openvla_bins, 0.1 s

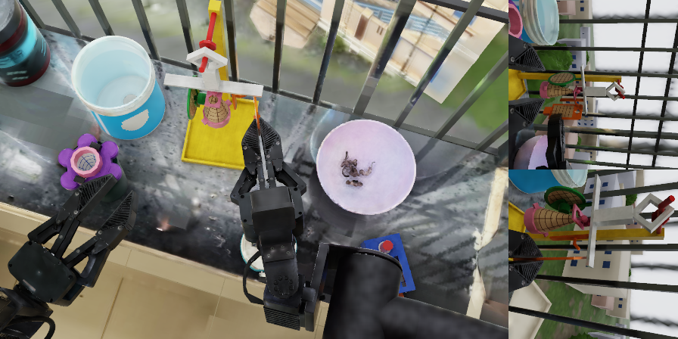R 7 -55 804, -11 -84 54, 99 -14 -1, 3. L -178 30 747, 61 -76 23, 79 57 -20, 33. Camera 891, 0 -29 -96

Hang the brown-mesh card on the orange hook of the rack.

128 127 128 128 128 128 0 128 128 128 128 128 128 83
